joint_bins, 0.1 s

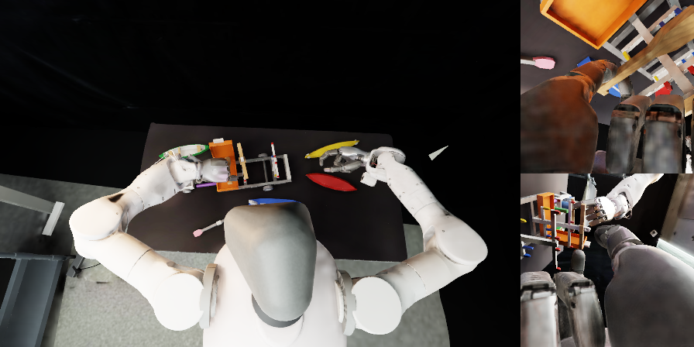R joints 94 -65 -17 84 -34 38 12, 429 -178 244, -46 86 -22, -78 -27 57, 25, tips -43 -80 193, -38 -113 196, -20 -80 98, 0 -81 92, 18 -88 81. L joints 103 -62 -36 96 -136 -37 28, 407 177 140, 28 -27 -92, 15 -94 32, 8, tips -37 87 187, -36 107 191, -16 79 100, 3 80 94, 21 85 83. Camera 67 45 1156, 34 1 -94, 4 -100 0

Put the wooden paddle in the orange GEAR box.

133 127 129 127 106 123 130 73 128 128 128 128 128 128 128 128 128 128 128 128 128 128 128 134 145 110 119 134 131 123 0 128 128 128 128 128 128 128 128 128 128 128 128 128 128 128
